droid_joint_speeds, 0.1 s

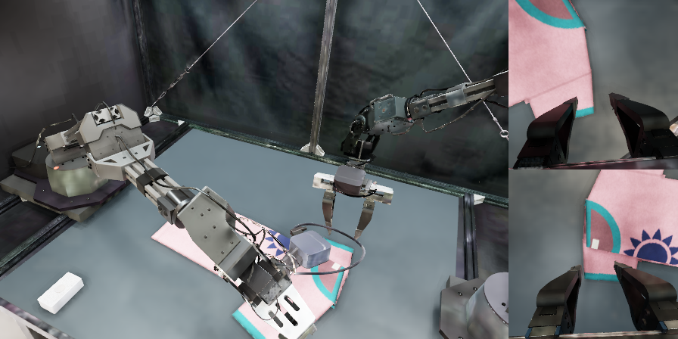R joints -29 9 27 22 71 -132, 77 -171 71, -46 -5 -89, -5 100 -2, 44. L joints -22 60 -57 26 81 -85, -148 -138 49, 33 -28 -90, -49 -87 10, 44. Camera -472 -222 588, 74 34 -57, 43 -90 2

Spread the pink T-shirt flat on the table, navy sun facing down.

[0.00, 0.00, 0.00, -0.01, 0.00, 0.00, 0.19, 0.00, -0.02, 0.06, 0.01, -0.05, -0.03, 0.17]
